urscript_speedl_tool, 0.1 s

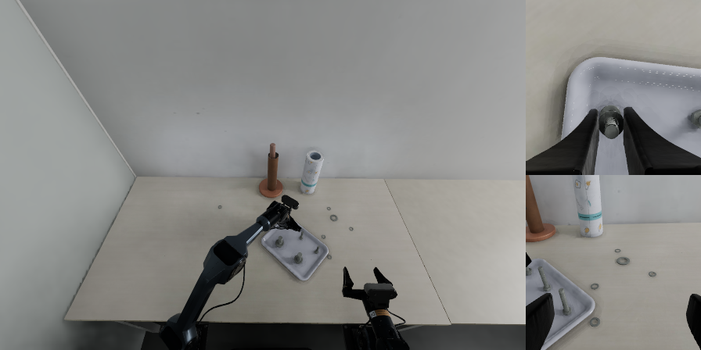R 336 777 241, 1 24 97, 100 3 -1, 100. L 108 899 496, 23 92 31, 81 0 -59, 19. Camera 952, 0 75 66, 100 0 0

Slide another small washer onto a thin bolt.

speedl(in_tool([0.000, 0.000, 0.000, 0.00, 0.00, 0.00]), a=5) # right
rq_move(0) # right
speedl(in_tool([-0.008, 0.000, 0.003, 0.00, 0.00, 0.00]), a=5) # left
rq_move(216) # left
